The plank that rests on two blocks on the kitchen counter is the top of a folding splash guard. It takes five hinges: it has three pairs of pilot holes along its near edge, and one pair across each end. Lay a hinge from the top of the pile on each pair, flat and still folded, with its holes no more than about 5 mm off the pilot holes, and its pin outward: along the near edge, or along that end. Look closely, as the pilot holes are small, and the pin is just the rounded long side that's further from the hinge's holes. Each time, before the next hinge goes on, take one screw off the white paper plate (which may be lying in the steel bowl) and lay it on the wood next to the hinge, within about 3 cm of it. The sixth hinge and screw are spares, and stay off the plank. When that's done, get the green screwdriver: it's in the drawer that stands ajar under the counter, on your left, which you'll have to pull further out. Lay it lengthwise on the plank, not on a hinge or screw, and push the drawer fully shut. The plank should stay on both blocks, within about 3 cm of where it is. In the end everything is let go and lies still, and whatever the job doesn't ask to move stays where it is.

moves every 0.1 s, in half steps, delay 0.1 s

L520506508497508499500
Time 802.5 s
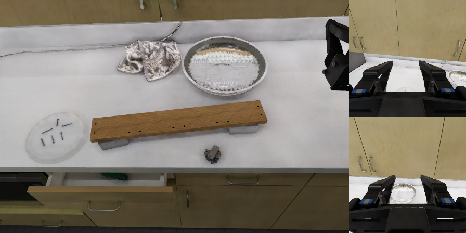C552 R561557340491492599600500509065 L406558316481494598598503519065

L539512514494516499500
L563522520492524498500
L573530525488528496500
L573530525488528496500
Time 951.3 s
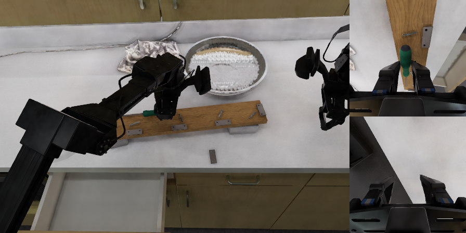C552 R593647359499600500537501593062 L477656380479597509503510401025

L498524497498500501514
L495524496497500502507
L497524495
L497522495
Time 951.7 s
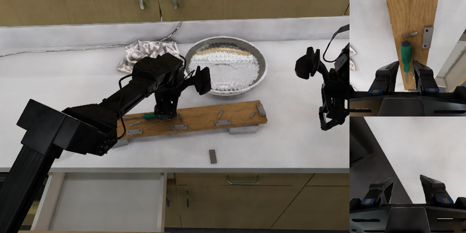C552 R593647359499600500537501593062 L477657380479597509503510401033

L497518495
L498510497
L499506498
L497504499500500500514
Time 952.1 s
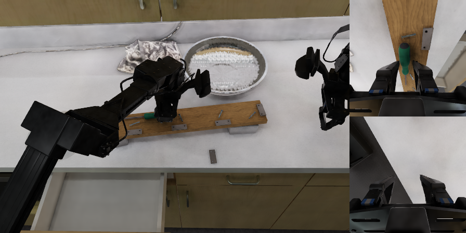C552 R593647359499600500537501593062 L477659379479597508503509400032

L498502501500500500514
L498500501500500500508
hold
hold
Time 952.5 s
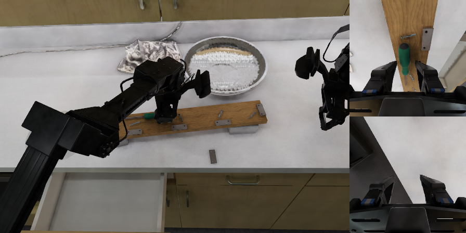C552 R593647359499600500537501593062 L477659379479597508503509400045

hold
L500474500
L500448500
L486422488
L474402477
L458426464
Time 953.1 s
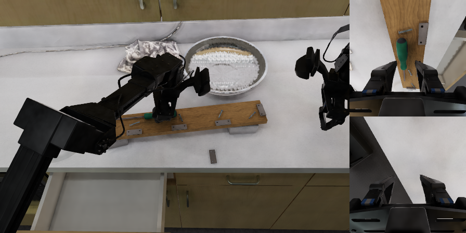C552 R593647359499600500537501593062 L476654377478597506502507400045

L444458454503502498500
L439484450502502499500
L436488450500506500494
L438490446498512501494
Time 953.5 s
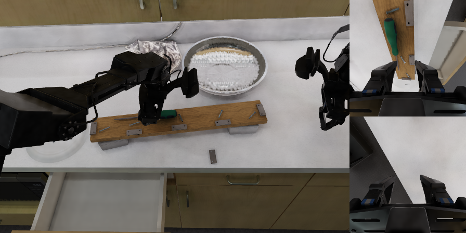C552 R593647359499600500537501593062 L469648370478597507501507400045

L436492442497514502500
L453492460498510501500
L451494458497510502492
L445496448497514502492
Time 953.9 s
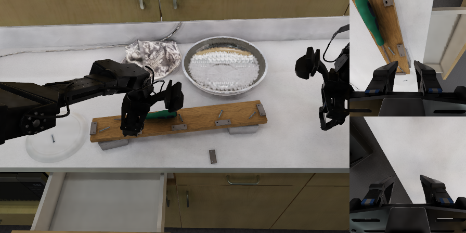C552 R593647359499600500537501593062 L459648361478597507493505400040

L437496441495516503500
L450496457497512502500
L451500454496512501493
L445502446494514502493
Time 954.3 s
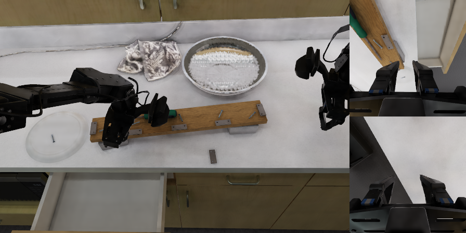C552 R593647359499600500537501593062 L450648353476597506483502402031

L435502438494516502495
L450502452495512503500
L453506450495512503492
L454514437492514503493
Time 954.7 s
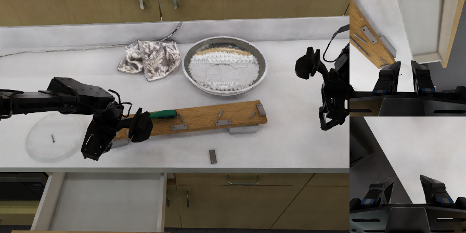C552 R593647359499600500537501593062 L442648345476597506473499404023

L445518428492516503500
L457514445494512502500
L466522441494512502492
L471530430492514503492
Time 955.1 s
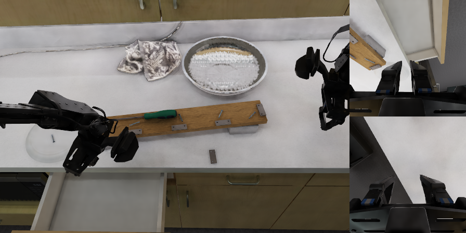C552 R593647359499600500537501593062 L435650336475597506465496407017

L469538417490518502495
L476530434492512503500
L480534433492512503495
L485540425491514504500
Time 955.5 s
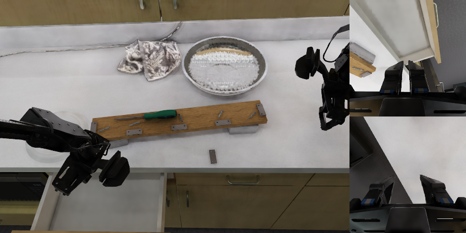C552 R593647359499600500537501593062 L432655326474596506456493411009

L487548414490518502500
L491540428490514502500
L495544426488516504496
L493550417486516505500
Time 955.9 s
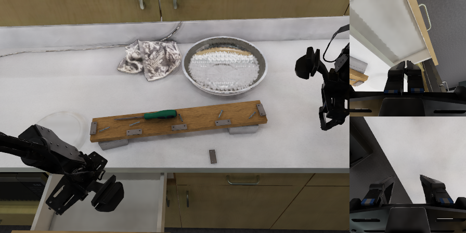C552 R593647359499600500537501593062 L430660318474596506449492415001

L494558404483520504500
L495542426488516504500
L494540424488516504500
L492546415486518505500
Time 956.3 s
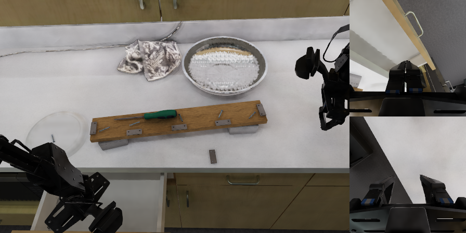C552 R593647359499600500537501593062 L431667308473596505442488419000

L491538428486516505500
L491534431486516505500
L490536426488514504500
L490542419485514503500
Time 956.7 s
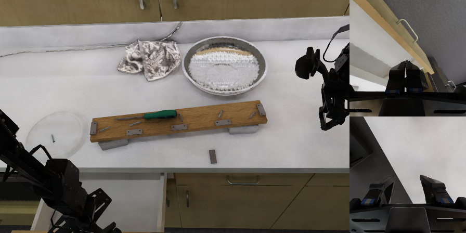C552 R593647359499600500537501593062 L431673301473596505437486423000

L491544424485516503500
L488560433486516505500
L487572439486516505500
L490582454488514504500
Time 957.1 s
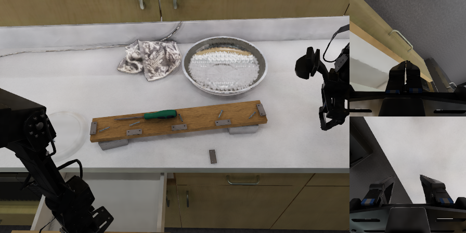C552 R593647359499600500537501593062 L431682293473596503434484427000

L490584465490512502500
L489558471492508503500
L490530492494506502500
L490514514495506503500
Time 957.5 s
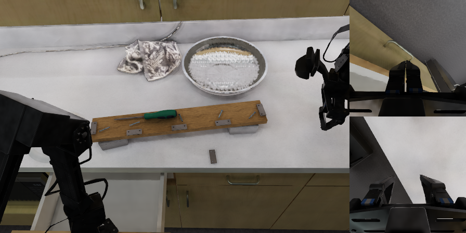C552 R593647359499600500537501593062 L431694292473596503430483430000

L489512537501514502500
L489512554509520499500
L488512567518530497500
L488512567520536498500
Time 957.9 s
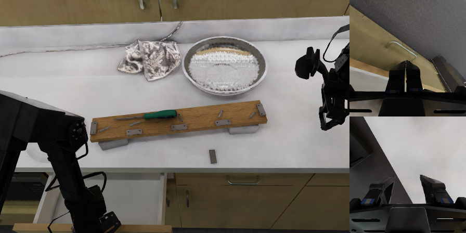C552 R593647359499600500537501593062 L432695300474596510423486438000

L491514557522538500500
L493514553520538501500
L493514553521538502500
L493512556522536504500
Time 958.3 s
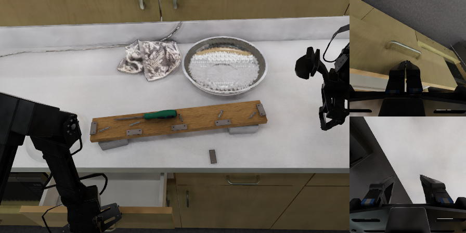C552 R593647359499600500537501593062 L432696313480594529410494456000

L493510561523536506500
L495512559525536507500
L494512558526534509500
L497512558526534509500
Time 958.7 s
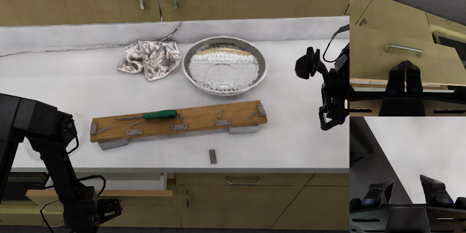C552 R593647359499600500537501593062 L433698325486587548403497477000

L496512561524532510500
L496512561524528510500
L497512558517518507500
L495512549509510506500
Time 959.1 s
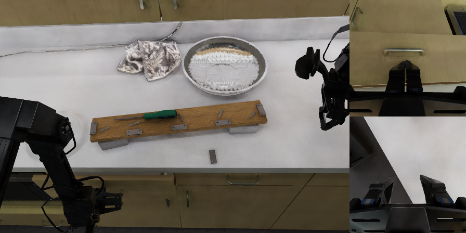C552 R593647359499600500537501593062 L434699338492577563400493495000

L495510525502504503500
L497510517
L495512513
L493512505
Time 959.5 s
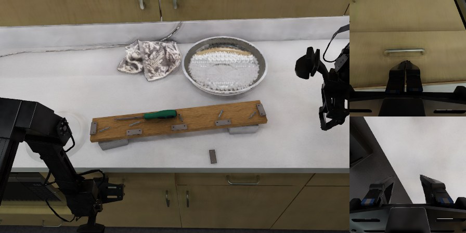C552 R593647359499600500537501593062 L434699346493574566400492498000

L491508508
L491508508
L492508506
L492506506
